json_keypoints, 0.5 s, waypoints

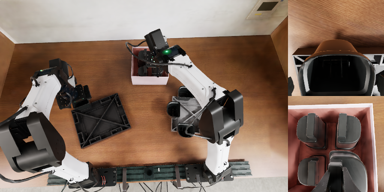R 503 -49 164, 55 1 -84, -3 -100 -4, 12. L 332 323 95, 2 0 -100, 36 -93 1, 95. Camera 66 22 794, 37 -1 -93, -4 -100 -1
{"right": {"points": [436.8, -51.2, 264.5, 503.1, -33.6, 164.7, 502.0, -65.3, 163.5]}, "left": {"points": [329.8, 322.7, 215.4, 352.2, 269.0, 95.7, 311.4, 376.5, 95.1]}}

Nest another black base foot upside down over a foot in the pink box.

{"right": {"points": [434.7, -51.6, 239.7, 497.2, -40.0, 137.4, 496.7, -60.0, 136.8]}, "left": {"points": [330.4, 323.1, 204.6, 349.6, 268.5, 84.7, 308.6, 376.3, 84.5]}}
